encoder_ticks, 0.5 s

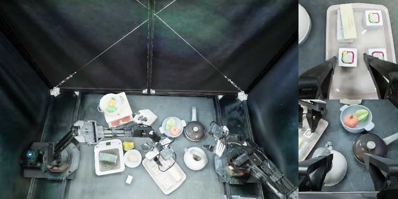R joints -57 -64 72 35 47 -46, 99 -297 137, 26 66 -70, 91 -42 -6, 59. L joints 13 37 -9 -48 52 89, 4 -95 46, -52 -41 -75, -64 76 3, 47. Camera -222 1 1247, 44 0 -90, 2 -100 2
1395,1320,2872,2445,2581,1519,59,2201,2467,1950,1499,2641,3060,47

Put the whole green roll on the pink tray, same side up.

1395,1320,2872,2445,2581,1519,59,2176,2277,2113,1659,2616,2823,47
